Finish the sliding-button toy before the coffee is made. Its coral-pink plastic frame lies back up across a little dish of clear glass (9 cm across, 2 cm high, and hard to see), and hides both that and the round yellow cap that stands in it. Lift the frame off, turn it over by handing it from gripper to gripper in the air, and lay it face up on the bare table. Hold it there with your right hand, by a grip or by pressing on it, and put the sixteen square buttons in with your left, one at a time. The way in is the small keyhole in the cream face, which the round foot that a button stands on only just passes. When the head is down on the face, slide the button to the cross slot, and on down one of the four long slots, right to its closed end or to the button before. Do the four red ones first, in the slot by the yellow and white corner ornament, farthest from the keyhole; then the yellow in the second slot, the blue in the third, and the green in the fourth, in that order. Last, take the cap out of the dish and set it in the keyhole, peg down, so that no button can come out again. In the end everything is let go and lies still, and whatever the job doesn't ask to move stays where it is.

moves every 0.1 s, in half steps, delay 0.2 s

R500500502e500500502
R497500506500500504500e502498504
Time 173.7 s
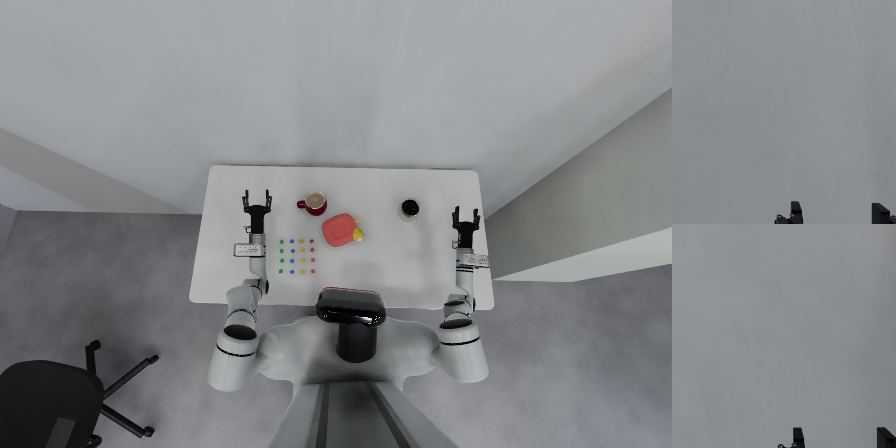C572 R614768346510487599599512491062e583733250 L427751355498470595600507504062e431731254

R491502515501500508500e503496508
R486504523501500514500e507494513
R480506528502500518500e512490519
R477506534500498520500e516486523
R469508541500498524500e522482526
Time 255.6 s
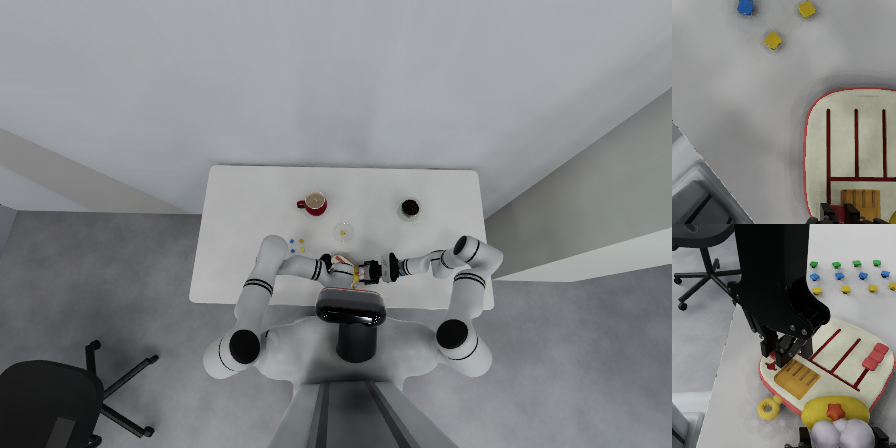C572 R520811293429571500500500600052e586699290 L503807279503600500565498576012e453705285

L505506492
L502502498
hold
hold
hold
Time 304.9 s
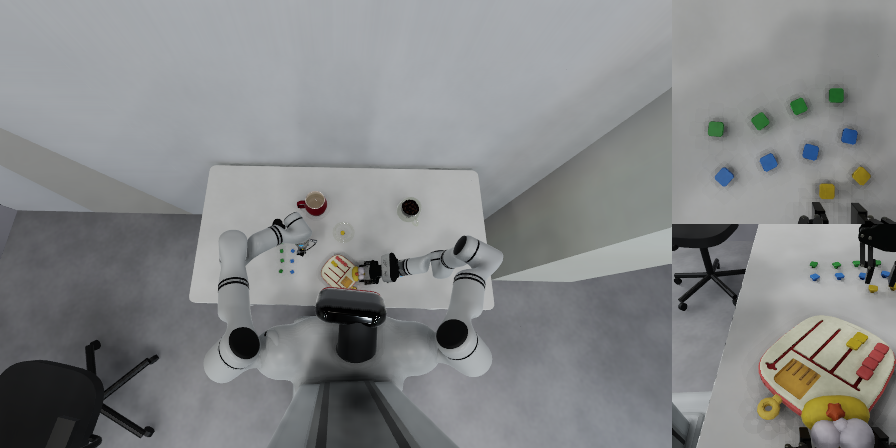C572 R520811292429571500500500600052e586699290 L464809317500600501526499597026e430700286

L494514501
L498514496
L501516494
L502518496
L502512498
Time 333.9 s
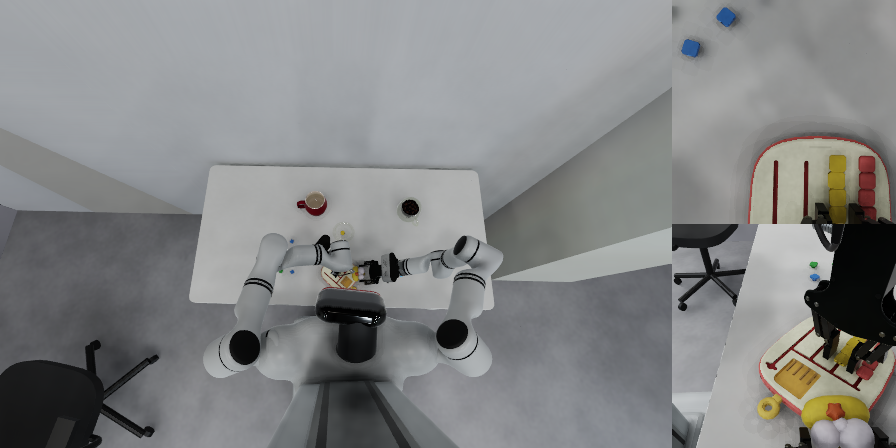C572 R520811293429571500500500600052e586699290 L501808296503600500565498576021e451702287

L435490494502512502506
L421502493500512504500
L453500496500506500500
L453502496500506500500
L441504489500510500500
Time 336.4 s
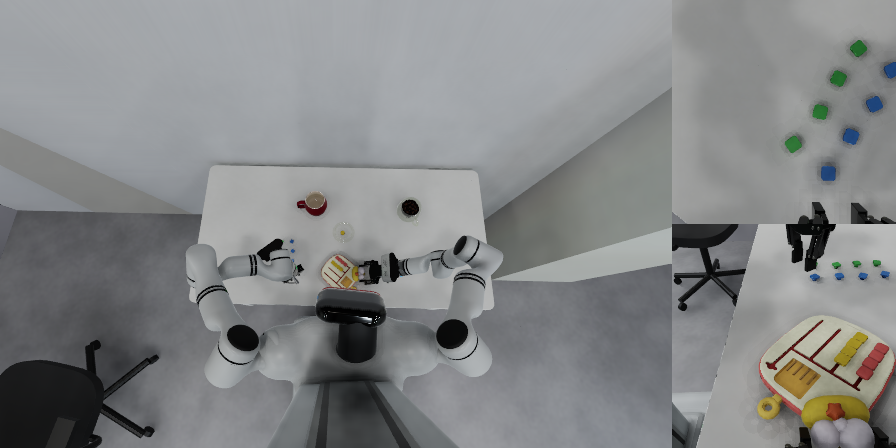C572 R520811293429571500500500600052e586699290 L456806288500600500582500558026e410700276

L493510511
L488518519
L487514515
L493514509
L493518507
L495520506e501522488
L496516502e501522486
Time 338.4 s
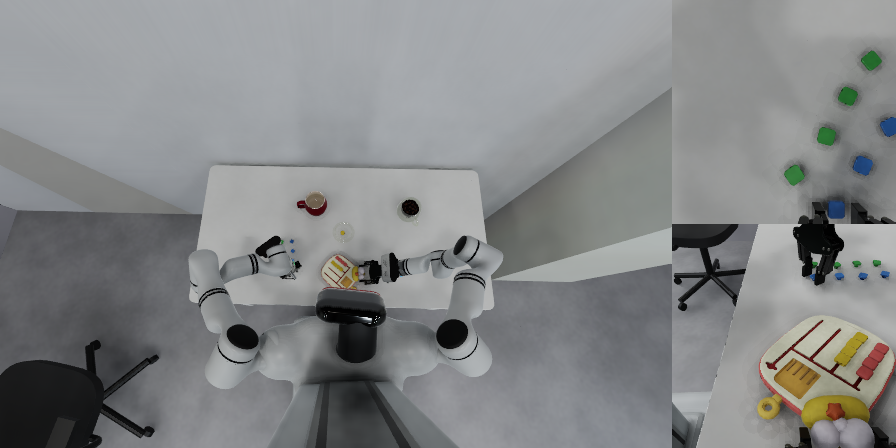C572 R520811293429571500500500600052e586699290 L453814293500600500582500558026e411705274

L500500500500500500489
hold
hold
hold
L502472500
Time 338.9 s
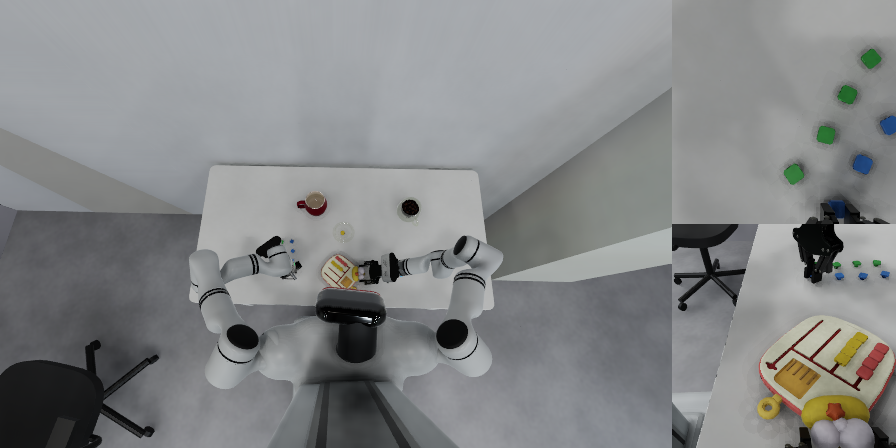C572 R520811293429571500500500600052e586699290 L453814293500600500582500557012e411704274

L504446500
L530454495502494500490
L553476485500490500490
L574484477500494498490
L549490488
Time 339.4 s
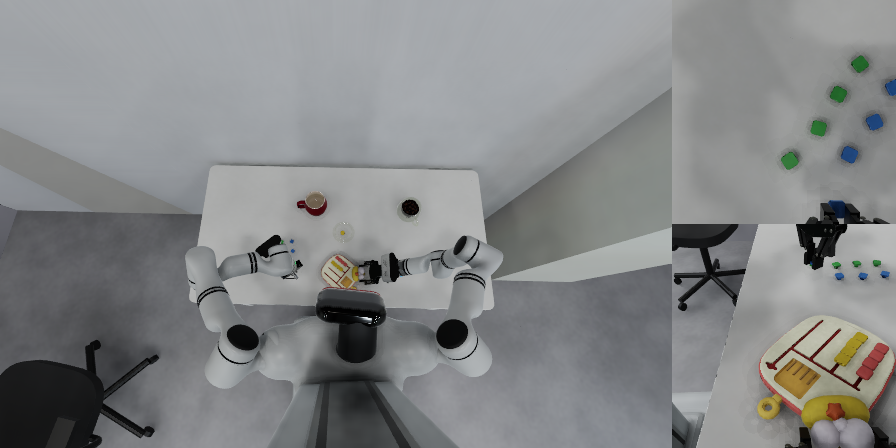C572 R520811293429571500500500600052e586699290 L458806291500600500579500562012e412703276

L549496486500498498490
L559500481500492500490
L578500475500494496490
L553500483
L553500485500496498490
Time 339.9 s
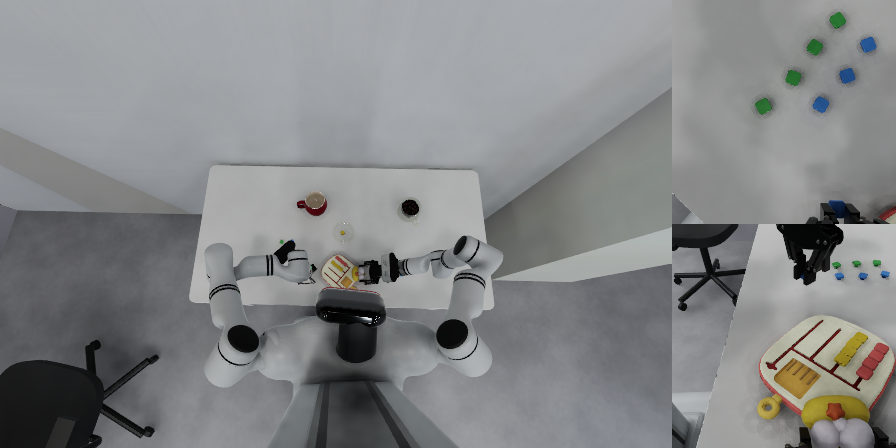C572 R520811293429571500500500600052e586699290 L473805287501600500575499567012e422707279

L561500483500492500490
L578498475500494498490
L553500481
L553500481500496498490
L555500483500492500490e555498509
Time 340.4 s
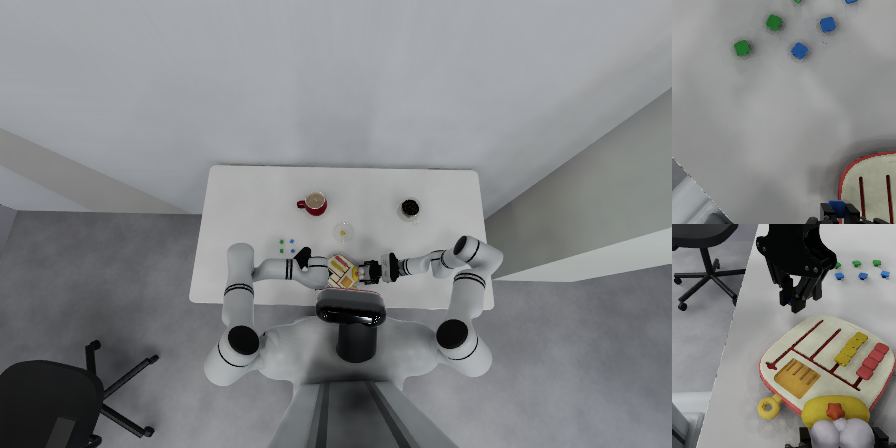C572 R520811293429571500500500600052e586699290 L486805282502600500571498570013e435711280

L560498479500494498490e555494511
L549498484
L535500487500498498490
L527504490
L521508492500498500490
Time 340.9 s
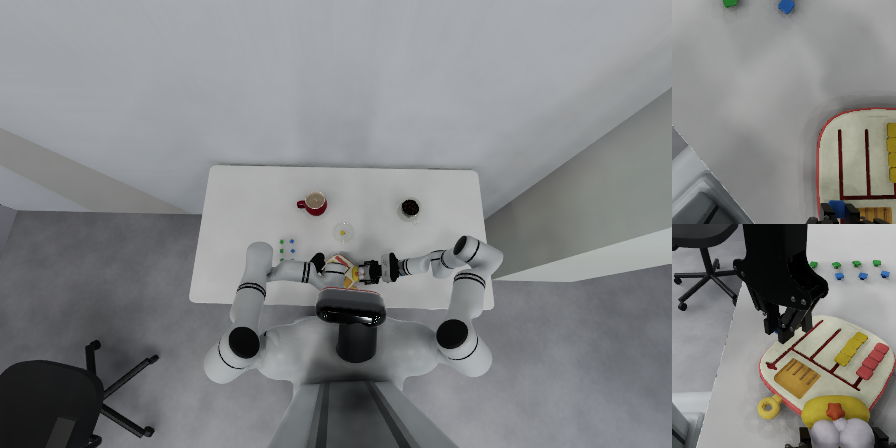C572 R520811293429571500500500600052e586699290 L498805279503600500567498574013e445711282

L521508492e525490508
L519508492498498498490e521484510
L516506497
L512506497
L515506493500498500490
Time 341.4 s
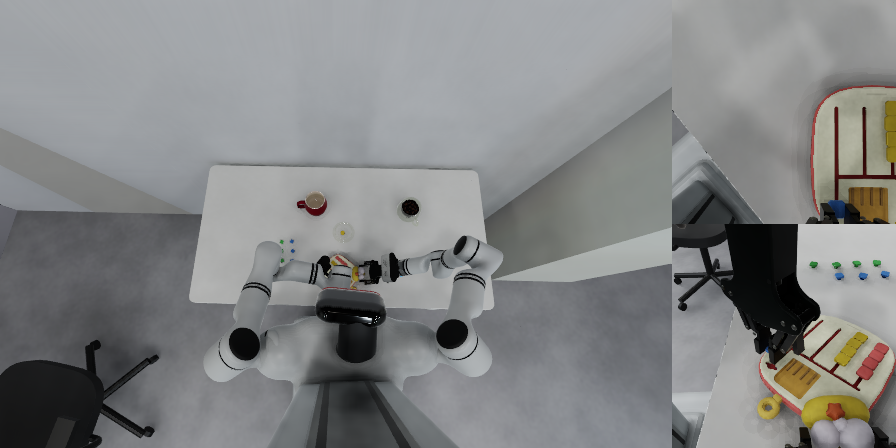C572 R520811293429571500500500600052e586699290 L502807278503600500565498576013e450711282

L513506493
L508502495e510492505
L504500498e507490507
hold
hold
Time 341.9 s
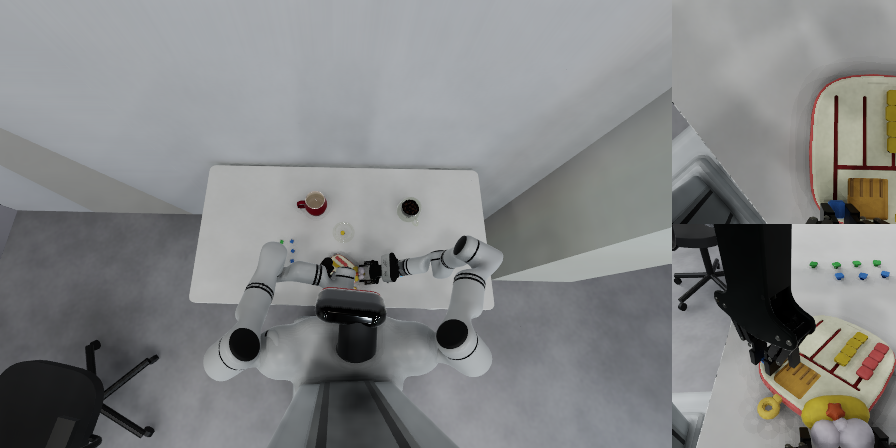C572 R520811293429571500500500600052e586699290 L504808276503600500565498576013e452711282

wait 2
L500502502
hold
L500504500
L502504498
L502504498
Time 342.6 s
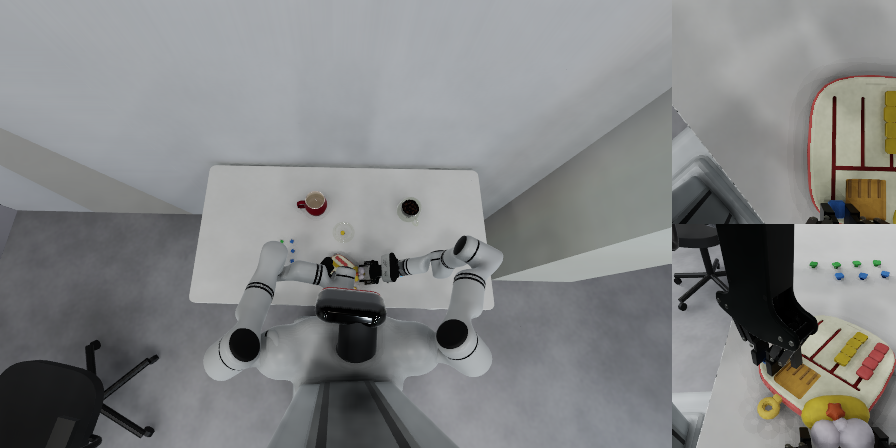C572 R520811293429571500500500600052e586699290 L504808277503600500565498576013e453710282

L502504498e505492506
L502506498e505490506
L502504502
L502506500
L500508500
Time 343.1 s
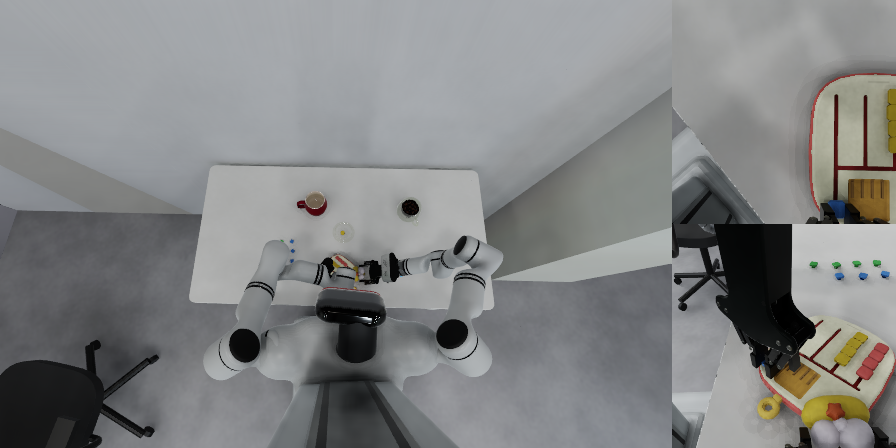C572 R520811293429571500500500600052e586699290 L504809277503600500565498576013e453709283

L502506498
L502502498
L502502498
L502502498
L502502498
L502502498
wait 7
L496500502
L491498507
L485498513
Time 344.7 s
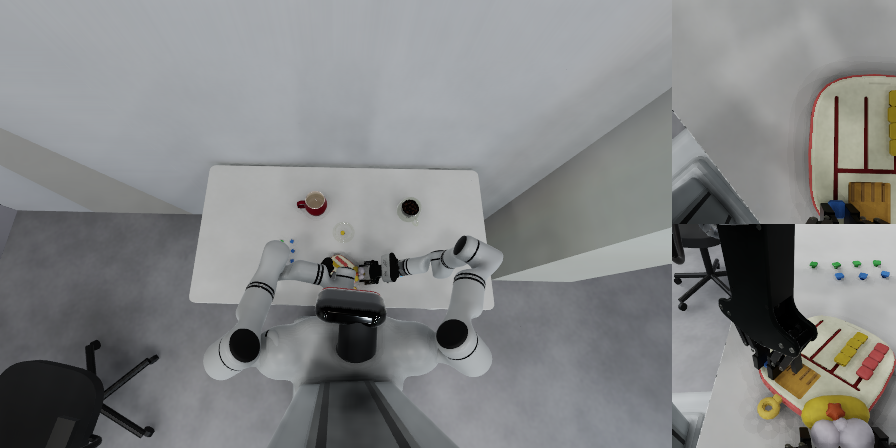C572 R520811293429571500500500600052e586699290 L504810277503600500565498576013e453709283

L481498516
L487500511
L489500509
L491500507
L489500509
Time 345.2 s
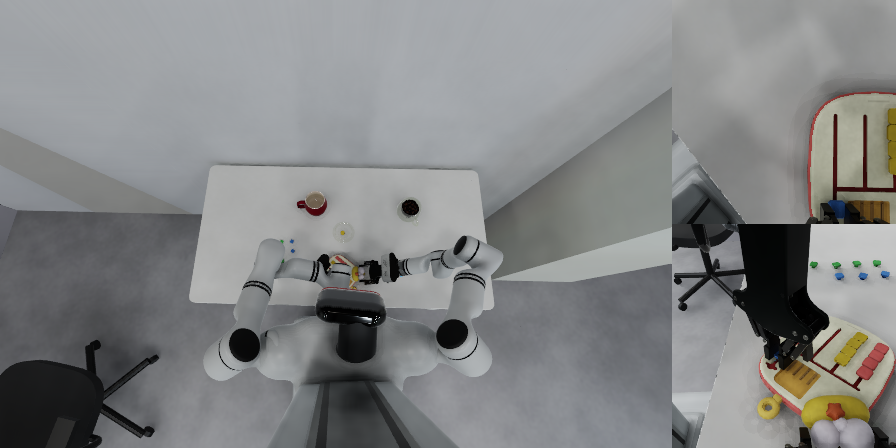C572 R520811293429571500500500600052e586699290 L500810280503600500565498576013e450708284

L489500509
L487500509
L493498507
hold
hold
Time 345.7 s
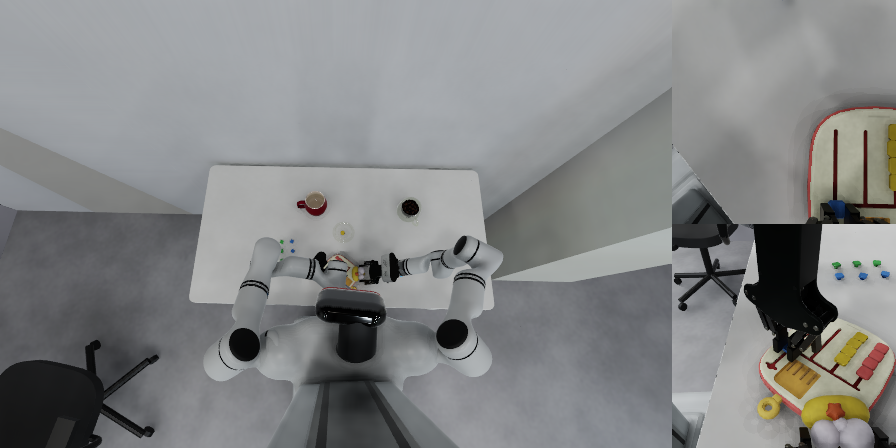C572 R520811293429571500500500600052e586699290 L498810282503600500565498576013e448708284

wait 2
L506498503
L511500507
L513500513
L515500509
L513500509
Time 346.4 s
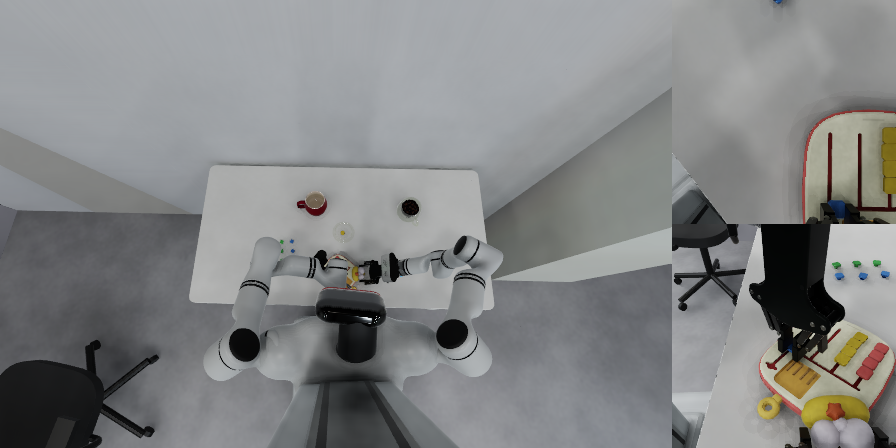C572 R520811293429571500500500600052e586699290 L499810284503600500565498576013e449707284

L513500507
L513500509
L513500509
L508500505
L506502499
